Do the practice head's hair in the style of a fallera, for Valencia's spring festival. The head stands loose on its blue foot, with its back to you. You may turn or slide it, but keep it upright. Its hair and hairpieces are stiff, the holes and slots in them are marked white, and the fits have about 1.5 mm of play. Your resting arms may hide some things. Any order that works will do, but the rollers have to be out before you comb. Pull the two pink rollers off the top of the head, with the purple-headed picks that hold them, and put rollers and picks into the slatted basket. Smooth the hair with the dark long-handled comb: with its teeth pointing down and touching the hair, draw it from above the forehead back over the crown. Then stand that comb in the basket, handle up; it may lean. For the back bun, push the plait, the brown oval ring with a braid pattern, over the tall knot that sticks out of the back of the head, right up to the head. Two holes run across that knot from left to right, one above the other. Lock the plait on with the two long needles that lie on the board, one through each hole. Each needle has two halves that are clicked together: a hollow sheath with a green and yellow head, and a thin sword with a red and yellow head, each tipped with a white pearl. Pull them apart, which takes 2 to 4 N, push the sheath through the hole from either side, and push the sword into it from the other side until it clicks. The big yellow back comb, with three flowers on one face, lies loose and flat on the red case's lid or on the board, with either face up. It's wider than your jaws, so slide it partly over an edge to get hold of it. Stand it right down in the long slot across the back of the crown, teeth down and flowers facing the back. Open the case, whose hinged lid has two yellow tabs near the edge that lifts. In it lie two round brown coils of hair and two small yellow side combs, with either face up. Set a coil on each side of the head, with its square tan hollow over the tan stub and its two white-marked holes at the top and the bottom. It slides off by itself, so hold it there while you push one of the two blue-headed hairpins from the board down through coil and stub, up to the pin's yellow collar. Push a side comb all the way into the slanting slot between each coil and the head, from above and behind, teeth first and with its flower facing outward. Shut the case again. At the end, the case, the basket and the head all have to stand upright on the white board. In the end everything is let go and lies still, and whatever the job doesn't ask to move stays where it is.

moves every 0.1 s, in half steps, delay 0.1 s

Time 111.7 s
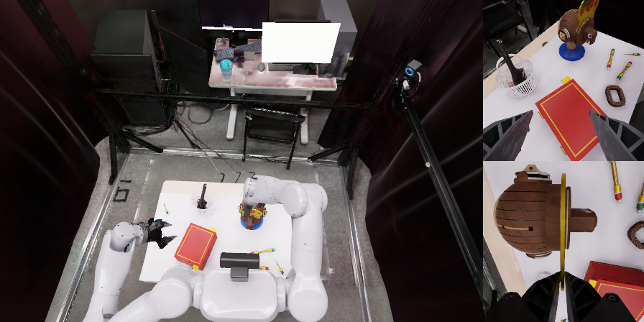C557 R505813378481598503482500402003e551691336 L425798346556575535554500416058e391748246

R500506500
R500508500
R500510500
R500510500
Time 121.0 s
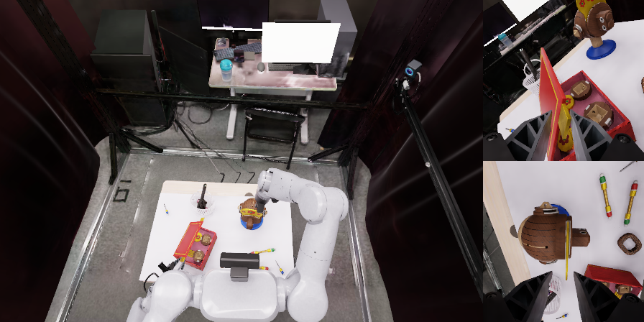C557 R519797377481598504482500402022e561679326 L431824323536542583570546446018e418740215

L457478513494488468500
L459484513488494467500
L459488515488500467500
L457490515486502467500
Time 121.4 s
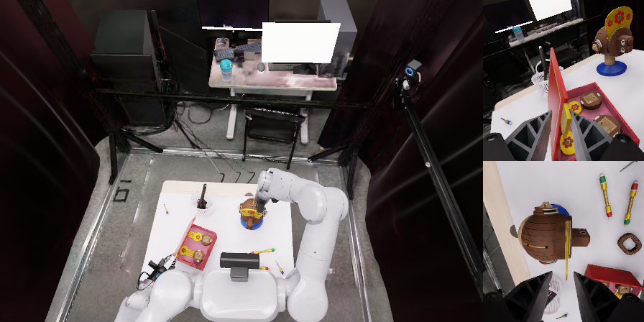C557 R519797377481598504482500402022e561679326 L423820326539537584584523451018e409737220

L453494515488492469494
L453496517490484473494
L455502515488482471500e474494526
L453502519488482471500e472496528
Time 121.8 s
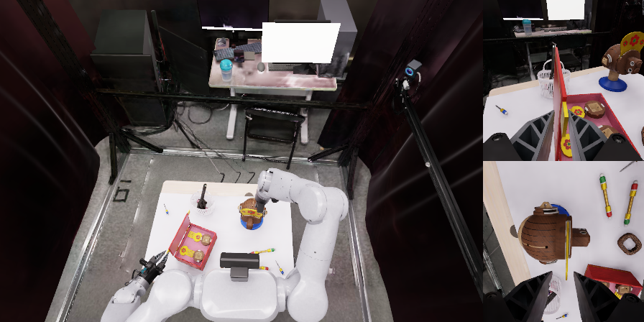C557 R519797377481598504482500402022e561679326 L414818329541534585590498457013e401735227

L461508513486490471500
L467510510488496475500
L471508512491498481500
L477506511493500484500
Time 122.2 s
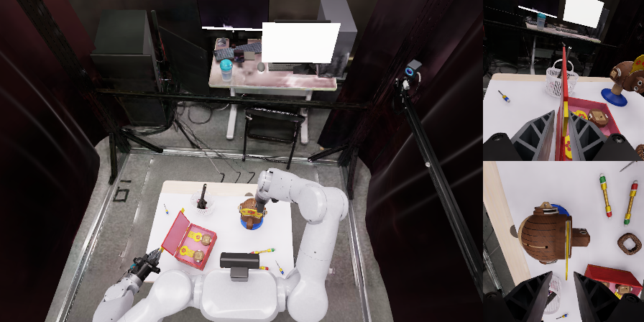C557 R519797377481598504482500402022e561679326 L405819332542533584590474465013e396736233

L483506509495500486500
L486506507497500488500
L490504505497500492500
L490504505496500494500
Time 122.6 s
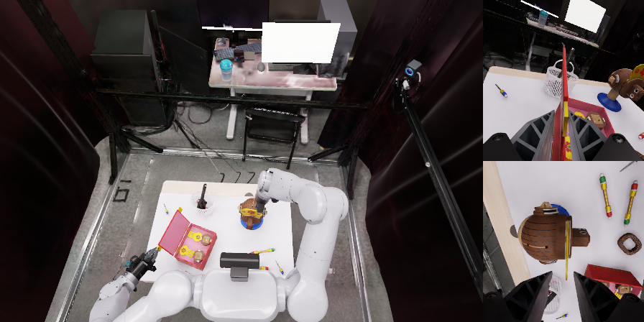C557 R519797377481598504482500402022e561679326 L402821333545532583587465466013e394738237

L492502505497502492500
L490504505497500492500
L490504505499500492500
L494502504498500494500
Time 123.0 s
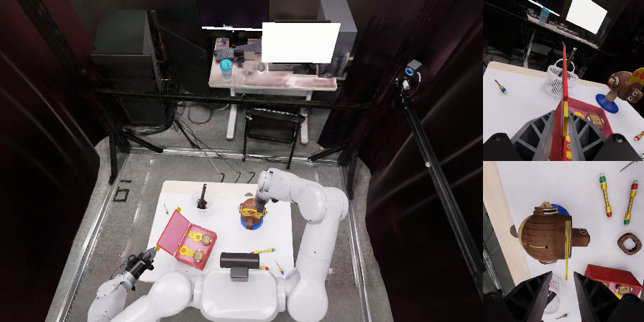C557 R519797377481598504482500402022e561679326 L401821334547531582585459467012e393739238

L496500504
hold
hold
hold
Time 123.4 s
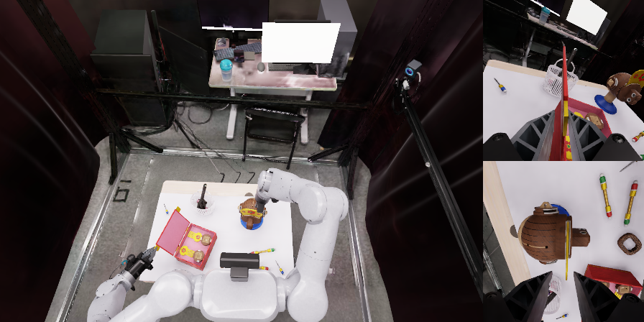C557 R519797377481598504482500402022e561679326 L400822334547532582585458467012e392739239

L492480495502500502505
L485464491504500504505
L469454488
L456450491500500502500
L436450496
